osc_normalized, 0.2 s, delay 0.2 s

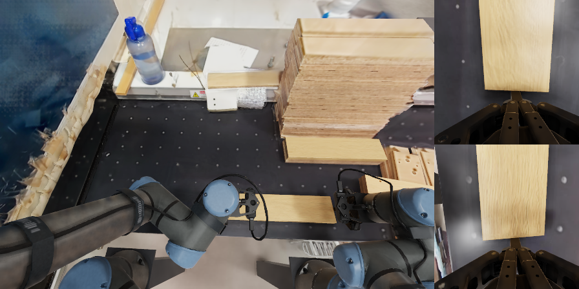R 233 -399 24, 16 5 -99, 99 1 16, 0. L 230 -5 22, 15 -4 -99, -99 -1 -15, 0. Camera 78 4 742, 48 4 -87, 5 -100 -1

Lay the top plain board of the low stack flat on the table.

[-0.001, -0.040, 0.009, 0.000, 0.000, 0.000, 1.00, 0.003, 0.037, 0.009, -0.003, -0.002, 0.000, 1.00]
